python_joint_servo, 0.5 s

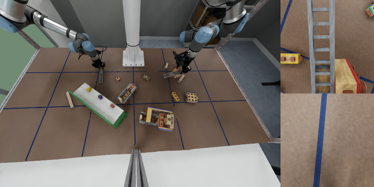R joints 10 -101 120 -67 102 -103, 164 -367 21, -10 -2 -99, -9 100 -1, 32. L joints -49 -95 -129 -81 -122 18, 386 396 230, 0 0 -100, -94 -34 0, 63. Camera 857 1 809, -41 7 -91, 6 100 5
right.servo_j([0.175, -1.771, 2.092, -1.161, 1.788, -1.803])
right.gripper.move(0.032)
left.servo_j([-0.855, -1.654, -2.249, -1.419, -2.134, 0.315])
left.gripper.move(0.063)

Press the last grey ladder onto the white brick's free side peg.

right.servo_j([0.182, -1.791, 2.139, -1.185, 1.793, -1.810])
right.gripper.move(0.000)
left.servo_j([-0.850, -1.616, -2.260, -1.591, -2.151, 0.180])
left.gripper.move(0.023)
